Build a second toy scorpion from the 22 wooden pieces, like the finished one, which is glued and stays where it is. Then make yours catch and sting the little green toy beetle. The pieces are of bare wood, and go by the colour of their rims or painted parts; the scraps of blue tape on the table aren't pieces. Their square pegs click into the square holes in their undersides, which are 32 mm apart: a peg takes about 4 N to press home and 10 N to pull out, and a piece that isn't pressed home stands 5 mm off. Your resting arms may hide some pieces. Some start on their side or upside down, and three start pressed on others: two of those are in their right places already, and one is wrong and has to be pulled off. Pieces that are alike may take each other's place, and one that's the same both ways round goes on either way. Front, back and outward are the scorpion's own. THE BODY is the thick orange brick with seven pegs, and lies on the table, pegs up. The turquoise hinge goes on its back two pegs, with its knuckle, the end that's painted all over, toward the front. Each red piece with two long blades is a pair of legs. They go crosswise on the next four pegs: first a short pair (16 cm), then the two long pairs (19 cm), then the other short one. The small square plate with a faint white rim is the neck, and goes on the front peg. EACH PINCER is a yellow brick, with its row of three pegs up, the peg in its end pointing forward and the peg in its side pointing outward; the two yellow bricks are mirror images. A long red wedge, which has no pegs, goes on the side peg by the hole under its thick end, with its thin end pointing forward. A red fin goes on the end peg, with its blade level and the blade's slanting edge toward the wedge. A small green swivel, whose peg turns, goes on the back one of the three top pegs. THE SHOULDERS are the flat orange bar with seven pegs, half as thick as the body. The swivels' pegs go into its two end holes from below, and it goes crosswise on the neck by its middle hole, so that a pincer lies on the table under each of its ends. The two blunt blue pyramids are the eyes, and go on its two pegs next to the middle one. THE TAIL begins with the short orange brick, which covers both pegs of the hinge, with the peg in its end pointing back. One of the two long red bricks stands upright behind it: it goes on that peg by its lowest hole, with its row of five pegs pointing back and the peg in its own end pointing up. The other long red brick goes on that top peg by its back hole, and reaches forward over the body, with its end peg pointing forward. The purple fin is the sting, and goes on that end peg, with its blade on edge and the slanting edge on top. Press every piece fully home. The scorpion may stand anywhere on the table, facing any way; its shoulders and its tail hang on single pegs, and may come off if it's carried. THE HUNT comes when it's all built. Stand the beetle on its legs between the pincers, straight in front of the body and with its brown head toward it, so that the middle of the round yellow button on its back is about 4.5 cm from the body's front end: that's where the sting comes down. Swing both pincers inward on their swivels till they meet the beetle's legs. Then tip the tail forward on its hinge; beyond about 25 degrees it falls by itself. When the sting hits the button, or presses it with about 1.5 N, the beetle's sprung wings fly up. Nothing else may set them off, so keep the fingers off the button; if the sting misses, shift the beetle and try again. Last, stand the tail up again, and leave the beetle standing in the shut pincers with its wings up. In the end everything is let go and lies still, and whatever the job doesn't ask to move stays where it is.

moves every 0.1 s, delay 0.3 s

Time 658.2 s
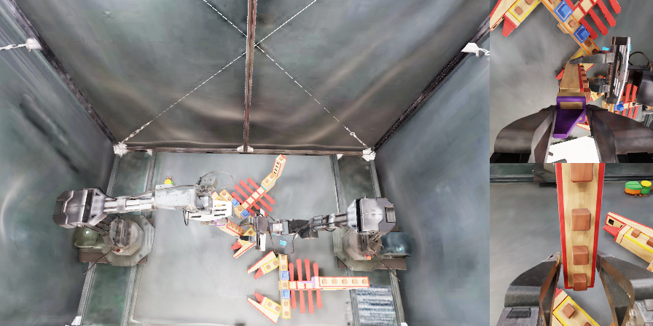C564 R495781310406534501501501600031 L483747311532595498405532500030

L501503500
L501504500500500502490
L501504501
R499498500 L501504500
R498497501 L501504500
R498496501 L501504501
R498497500 L501503500
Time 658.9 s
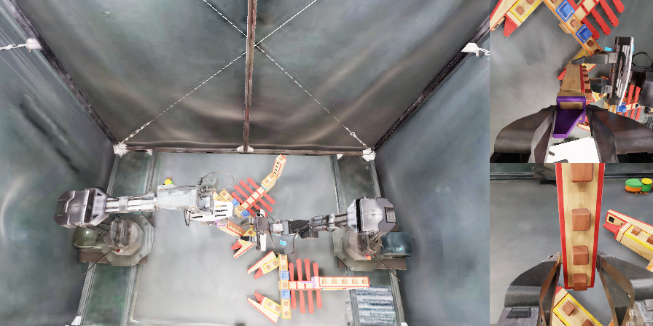C564 R496781310406535501501501600031 L484748311530595498405530500030

R498497500 L502503501
R498497501 L502503501
R498496501 L501503500
R498496501 L501503501
R498496500 L501503501
R498495501 L501503500
R498496501 L501503500
R498495501 L501502501
R498496500 L501503500
R498496501 L501503501
R498497501 L501503500
R498496500 L501502500
R498496501 L501503501
R498496500 L501502501
R498496501 L501503500
R498496501 L501503500
R498496500 L501503500
R498496501 L501503501
R498496501 L501502499
R498495501 L501501498
R498497501 L501501497
R498497500 L501499496500501500490
R498496500 L501499496
R498496500 L501499496
R498495501 L501501496
R498496501 L502502496
R498497501 L502503497500500501490
R498496501 L502505497
R498496501 L502505498
R498496501 L502504499
R498496501 L502505500500500502490
R499497501 L502506499
R499496501 L502506499
R498498500 L502506500
R498497500 L502506499
R498496500 L501506500
R499497500 L502506499
R499496500 L502505499
R498496500 L502506499
R499496500 L502506499
R499497500 L502506499
R498496501 L502506499
R498496500 L502506499
R499496500 L502505500
R498496500 L502506499
R498496501 L502506499
R498496500 L502506499
R498496500 L502504498
R498496499 L501502499499500501490
R499497500 L501500497499500500490
R498496500 L501498496
R498495501 L501499496
R498495501 L501499497
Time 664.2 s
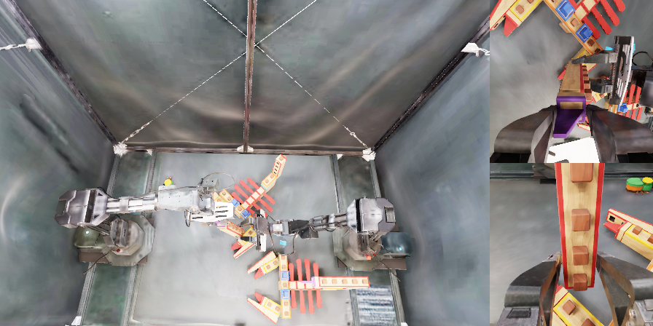C564 R496782310406535501501501600031 L484748310530595498405530500030

R499497500 L501501497
R499497501 L501502497
R499496500 L502503497
R498496501 L502506497
R499497501 L502506498500500502490
R498495501 L502507499
R498496501 L501507499
R499497500 L502507499
R499496501 L501506499
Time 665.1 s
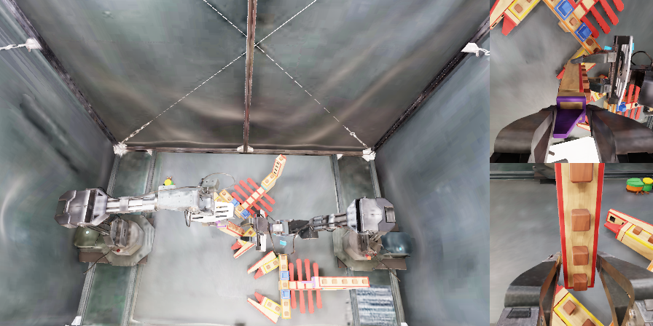C564 R496782309406535501501501600031 L484748310530595498405530500030

R499497500 L501507499
R499496500 L502507499
R498496501 L501507499
R498496501 L501507500
R498495501 L502506500
R498496501 L502506500
R498497501 L501506499
R499496500 L501506499
R498496501 L501507499
R498496500 L501506499
R499496501 L501507499
R499496500 L501506499
R498495501 L501507499
R498496501 L500503499
R499496501 L498499499
R498496501 L496494499500500501490
R498496500 L495490499
R498496501 L496487498501500498490
R499497501 L495485498501500496490
L497486498501500495490
L497488497501500495490
L500496498501500497490
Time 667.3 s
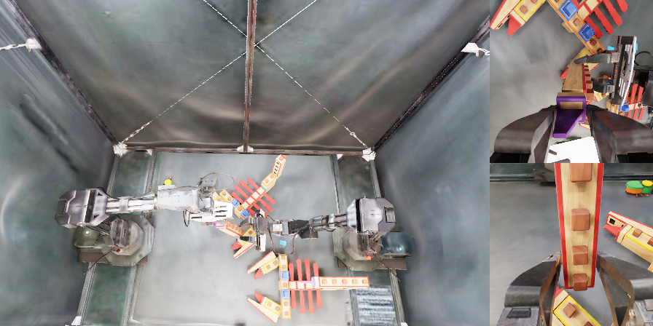C564 R495781309406534501501501600031 L483747310529596498404529500030

L501501498
L501502498
L501502498
L501504497
L502504498
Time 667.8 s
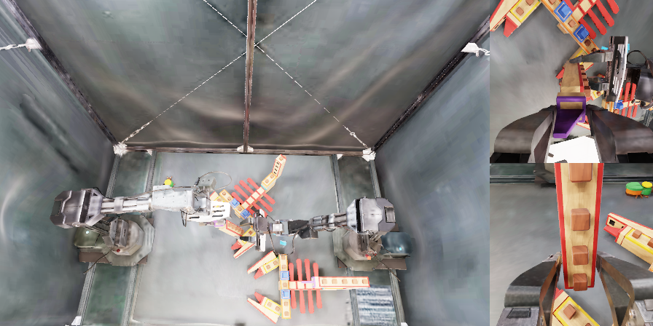C564 R495781309406533501501501600031 L482745310533594499406533501030

L502503498
L502504498
L501504498
L500503498
L500502498
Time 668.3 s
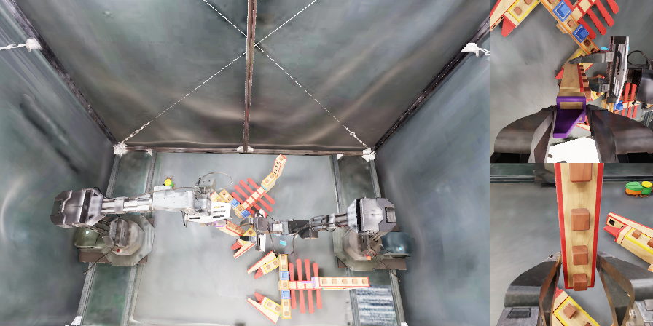C564 R495780309406534501501501600031 L483746310533594499406533501030

hold
hold
L500501498
hold
hold
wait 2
